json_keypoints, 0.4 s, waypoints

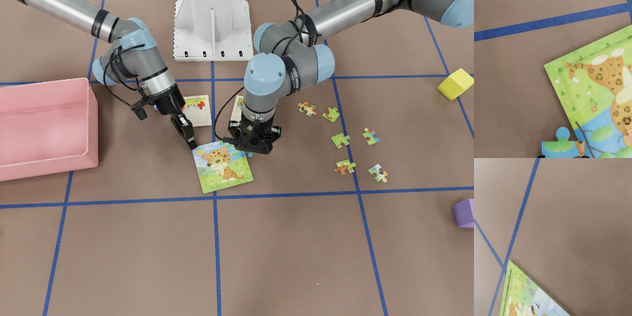R 444 -69 18, 60 38 -71, -60 -37 -71, 0. L 454 100 34, 0 0 -100, -19 -98 0, 39. Camera 849 2 815, -41 6 -91, 6 100 4
{"right": {"points": [371.7, -113.8, 102.4, 449.6, -64.8, 24.8, 437.4, -72.3, 10.4]}, "left": {"points": [454.3, 100.3, 153.9, 448.5, 71.7, 33.9, 459.8, 129.2, 34.0]}}

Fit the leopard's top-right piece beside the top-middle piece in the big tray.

{"right": {"points": [371.7, -113.8, 102.4, 449.5, -64.8, 24.6, 437.5, -72.3, 10.5]}, "left": {"points": [449.8, 47.4, 148.1, 451.7, 37.5, 28.1, 447.6, 57.5, 28.2]}}
